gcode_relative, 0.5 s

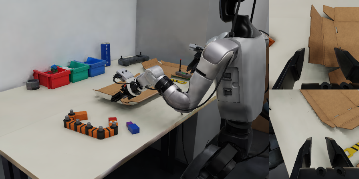R 264 -188 100, 34 65 -68, 88 -48 -2, 29. L 388 186 48, 81 0 -59, 0 -100 0, 60. Camera -319 966 478, 58 -73 -35, -78 -62 0

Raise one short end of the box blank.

T1 G91 G1 X0.0 Y0.0 Z0.0 A0.0 B0.0 C0.0 S29.6
T2 G91 G1 X-1.2 Y-7.5 Z3.7 A0.2 B-0.1 C0.0 S17.1
